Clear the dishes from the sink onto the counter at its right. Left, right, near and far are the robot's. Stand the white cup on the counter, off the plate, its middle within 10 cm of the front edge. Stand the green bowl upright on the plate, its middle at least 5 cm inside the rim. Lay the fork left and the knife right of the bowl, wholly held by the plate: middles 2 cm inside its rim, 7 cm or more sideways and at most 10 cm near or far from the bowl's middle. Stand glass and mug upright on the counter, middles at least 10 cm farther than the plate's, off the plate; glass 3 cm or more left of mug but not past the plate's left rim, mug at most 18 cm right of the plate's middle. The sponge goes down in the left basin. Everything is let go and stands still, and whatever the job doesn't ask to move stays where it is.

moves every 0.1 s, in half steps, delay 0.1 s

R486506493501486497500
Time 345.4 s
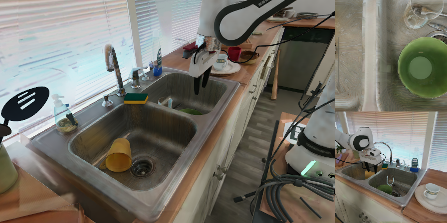C535 R529586411492600504553501585068e629477354

R471512485505472496500
R459516479506468495500
R458516482506466495500
R461514483504464494494
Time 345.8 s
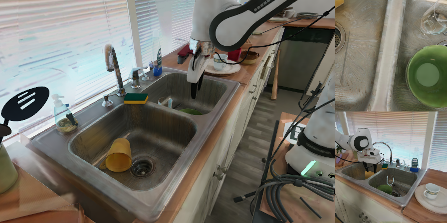C535 R523589407495600506532496595068e624477357

R459514484504464494494
R459516484506464493495
R460514481506464495500
R459514479506466495500
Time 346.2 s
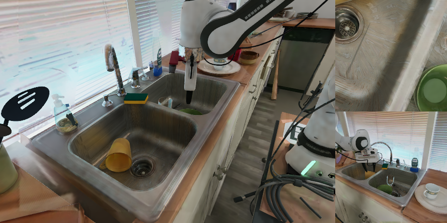C535 R514592403497600508504492600061e617477361

R461514483506466495500
R459516484506464495495
R458516482504464494495
R458516482504466494495
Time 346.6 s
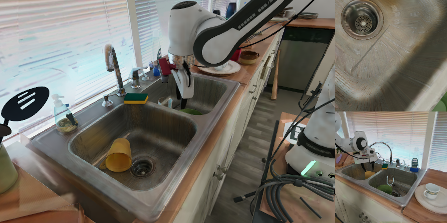C535 R507595398499599512477488597057e610478365

R459514484506466493500
R459514484506464495500
R460514481506464495500
R458514482506464495495
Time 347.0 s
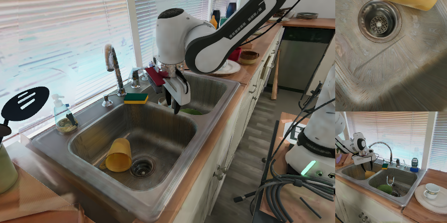C535 R498598394499599515452486587054e603481368

R458514482506466493495
R458516482506466493500
R459514484506464493500
R460514481506464495500
